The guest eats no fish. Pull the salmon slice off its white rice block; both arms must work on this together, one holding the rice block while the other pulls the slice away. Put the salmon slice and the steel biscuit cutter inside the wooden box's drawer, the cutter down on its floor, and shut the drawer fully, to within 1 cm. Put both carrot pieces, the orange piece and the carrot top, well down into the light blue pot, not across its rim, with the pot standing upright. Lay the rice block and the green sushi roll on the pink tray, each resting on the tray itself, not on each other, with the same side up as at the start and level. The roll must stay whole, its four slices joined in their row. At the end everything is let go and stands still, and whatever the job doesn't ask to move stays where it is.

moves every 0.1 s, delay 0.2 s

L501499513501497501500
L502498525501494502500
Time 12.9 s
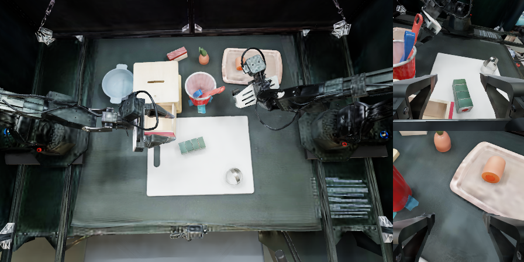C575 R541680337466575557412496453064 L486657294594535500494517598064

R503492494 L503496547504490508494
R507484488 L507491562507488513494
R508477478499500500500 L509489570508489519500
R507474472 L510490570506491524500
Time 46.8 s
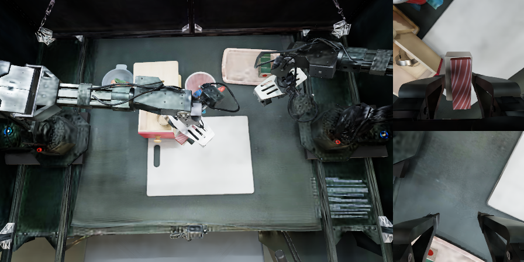C575 R563672320507598483590501543050 L497662289499600498428501569035

L544537493500496499490
L536532500
L528529504
L518526505
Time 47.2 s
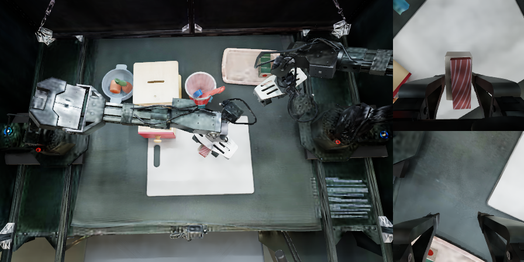C575 R563672320507598483590501543050 L512677284500600498423501564035

L512524505
L508521505
L506520503
L504517504
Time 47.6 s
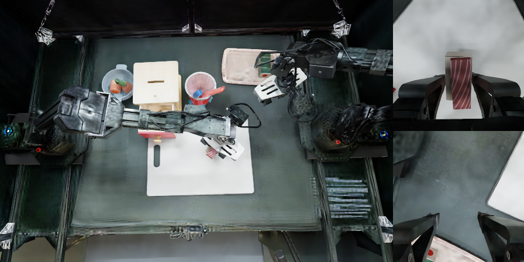C575 R563672320507598483590501543050 L517686284500600498423501563035

L501518503
L500512503
L500507503
L500504503
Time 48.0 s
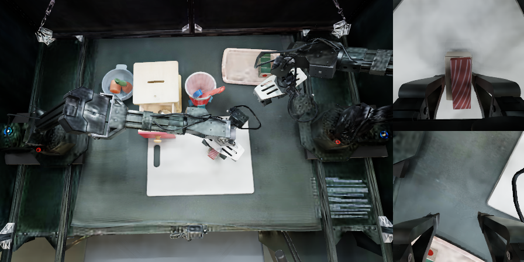C575 R563672320507598483590501543050 L518691284501600498423502563035

L500504503
L500504503501500501516
L500503503501500501516
L501502503500500500512
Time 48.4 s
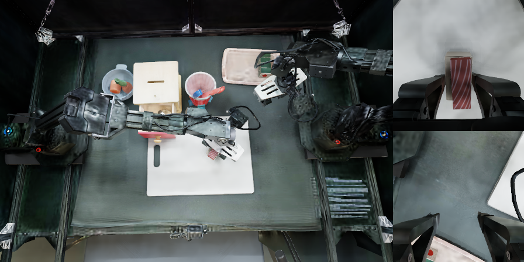C575 R563672320507598483590501543050 L518692284501600498423502563037

L502500503
L502499503
L501499501
hold
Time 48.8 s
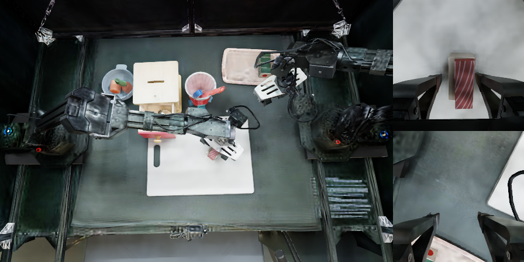C575 R563672320507598483590501543050 L518693285500600498422501563050

L501499498
L501499498
L500499498
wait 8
L500490501
L500480500
L501468500
L502460499
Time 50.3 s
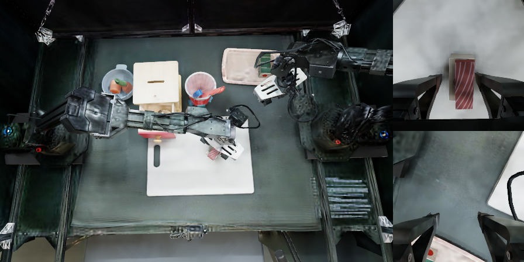C575 R563672320507598483590501543050 L518692285500600498422501563050

L502458499502500497500
L502461499505500495500
L500473496513499488500
L499484492521498482500
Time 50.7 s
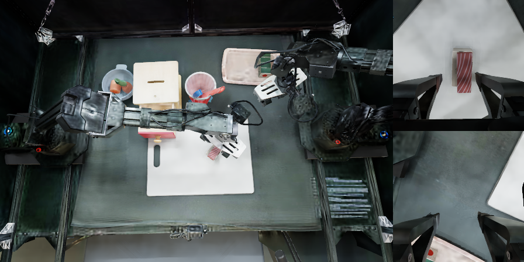C575 R563672320507598483590501543050 L518682286500600499423500563050

R492503491499501501510 L497494488525500479500
R484506482499501501510 L496499487527501479500
R474507472495513504506 L496500492527500478500
R469508465490526507500 L496500495528500478500
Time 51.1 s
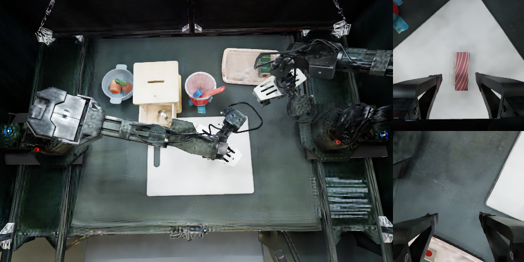C575 R562672318506598482590502543057 L517678283518595524420500561050

R467507467485535509500 L497499496528501479500
R469506469481538508500 L496499495528501480500
R470505472478539507500 L496499495525502482500
R470504474476539505500 L495504496522501486500
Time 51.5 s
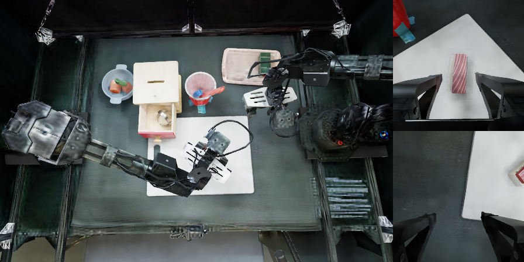C575 R552675307491595470598513511060 L516678280540574554419502558050

R469503477474538503500 L494507498518501491500
R468503477472536502500 L494507499514500494500
R467503478474531501500 L495506500508500497500
R467503480477527500500 L496506501505500499500
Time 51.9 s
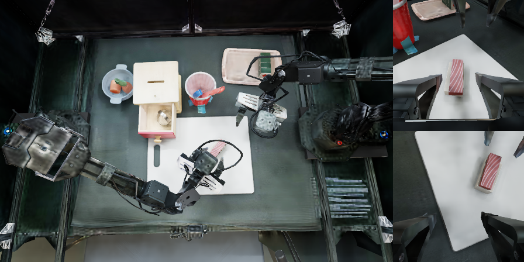C575 R542676297469582453592514463060 L516678278551552568419503559050

R472503483485517500500 L497506503503500500500
R478502485492508500500 L497506503
R487500491497503500500 L496507502
R491498497 L497507502
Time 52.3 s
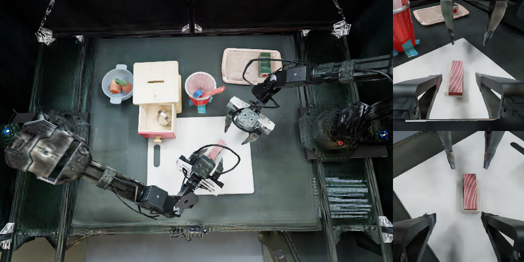C575 R532678290455570445578502438060 L515678278553548570419503559050

R494497501 L497505502
R495497501 L498502500
R495497501
R495497501
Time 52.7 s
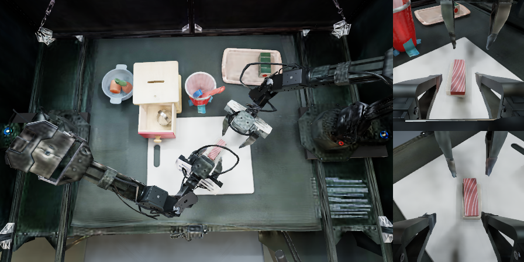C575 R530678288455570445578500437060 L515679278552548571419501559050

R497497501
R498499501
hold
hold
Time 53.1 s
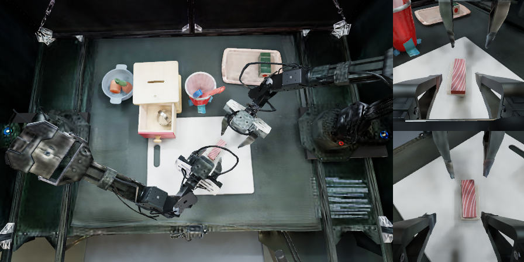C575 R529678288454569445577500436060 L515679278552547571419501559050

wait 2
R491506500500502500500
R481512500500503500500
R479520497
R482524494500502500500
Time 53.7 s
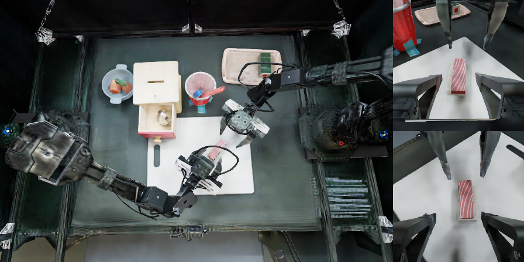C575 R527679289453569445576500435060 L515679278552547571419501559050

R487523494
R491522493
R494518494
R496515494
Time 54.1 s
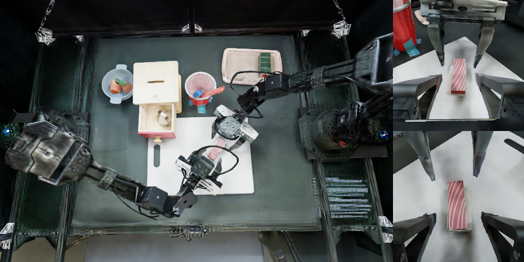C575 R521687287452569447574500433060 L515679278552547571419501559050

R497508496
R499503498
L502509502500502500500
L504517505500504501500
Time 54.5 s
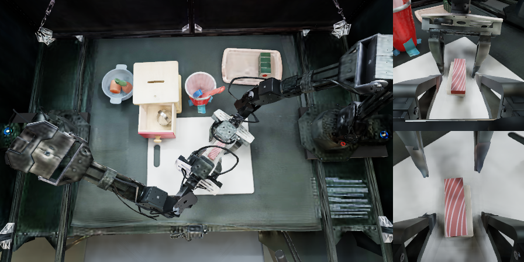C575 R520691285452569447574500432060 L515679278552547571419501559050

R501500499500499500460 L504520507501505501500
R501500499500499500460 L504518509501504501500
R501499499500499501460 L503511508
R500499499500499501466 L502506507
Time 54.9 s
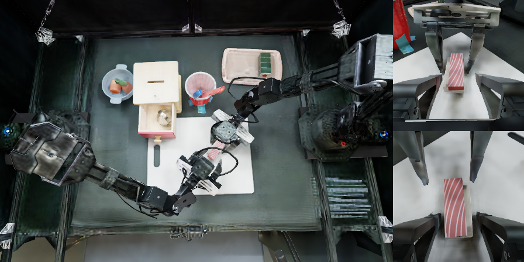C575 R520691285452569447574500432041 L516684278556547568422501563050

R501499499500500500466 L500503506
R501500499500500500466 L500503505
L500503505
L500502505
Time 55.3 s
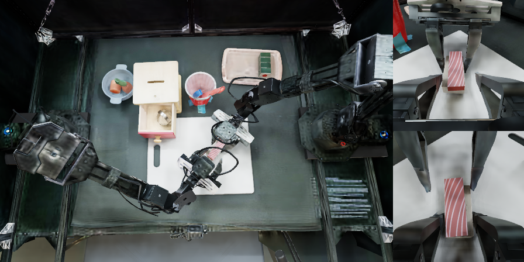C575 R520691285451569447574500433035 L516686278557547567424500564050

L500502505500499500460
L501500503500499500460
L500501501500500500464
L500500500500500500478
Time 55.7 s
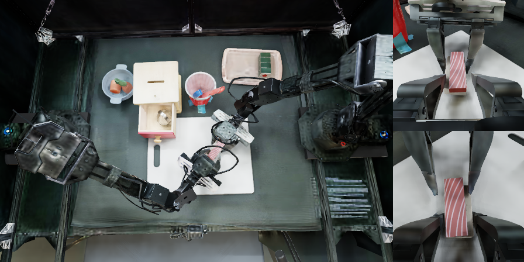C575 R520691285451569447574500433035 L516686280556547568423500564030

L501499500500500500478
L500499500500500500478
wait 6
L499496499
L498493497
L497489495
L495485493
